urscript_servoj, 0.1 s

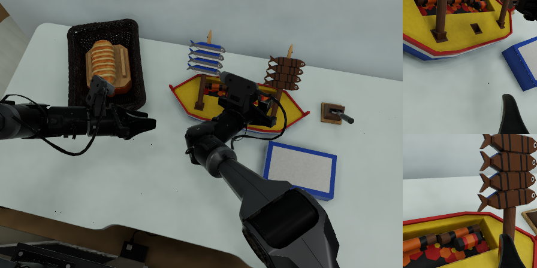R joints 44 146 -99 -78 64 104, 494 -77 148, 75 -49 -44, -37 -87 33, 35. L joints 7 112 -44 86 -56 -76, 362 168 185, 42 -79 -45, -47 -62 63, 39. Camera 116 -16 823, 36 8 -93, 23 -97 0
servoj([0.7716, 2.5444, -1.7323, -1.3628, 1.1181, 1.8084]) # right
rq_move(166) # right
servoj([0.1288, 1.9525, -0.7722, 1.5089, -0.9855, -1.3239]) # left
rq_move(156) # left

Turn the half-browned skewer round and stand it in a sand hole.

halt
